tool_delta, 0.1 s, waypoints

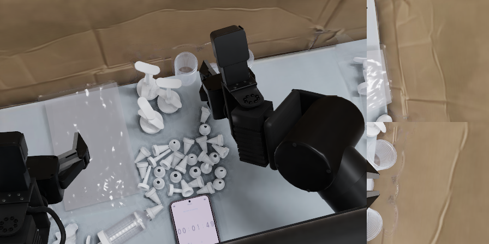R 54 813 287, -21 70 68, 95 0 30, 16. L -222 763 158, -7 58 81, 100 1 8, 107. Camera 921, 0 97 23, 100 0 0

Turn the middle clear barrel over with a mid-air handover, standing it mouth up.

R500500500500500500494 L500500500
